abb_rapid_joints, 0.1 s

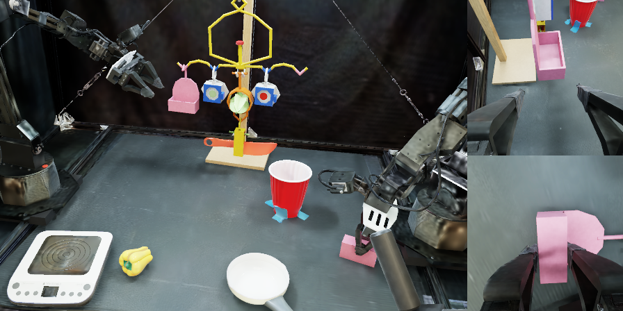R joints 34 -22 67 -21 37 70, -71 -293 34, 9 24 -97, 95 -32 1, 27. L joints 80 -8 34 116 -74 -68, 257 229 217, -9 -86 -50, -99 11 -1, 57. Camera -808 -98 618, 88 9 -47, 12 -99 4
T_ROB_R: MoveAbsJ [34.0,-22.5,67.0,-21.1,37.5,69.7], vmax, fine, tool0;
T_ROB_R: g_MoveTo 26.7;
T_ROB_L: MoveAbsJ [79.5,-8.0,34.2,115.5,-74.0,-68.4], vmax, fine, tool0;
T_ROB_L: g_MoveTo 56.7;

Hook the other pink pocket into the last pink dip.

T_ROB_R: MoveAbsJ [33.8,-25.0,65.5,-19.3,40.8,67.4], vmax, fine, tool0;
T_ROB_R: g_MoveTo 0.0;
T_ROB_L: MoveAbsJ [79.0,-10.8,38.1,114.4,-71.9,-67.8], vmax, fine, tool0;
T_ROB_L: g_MoveTo 57.9;
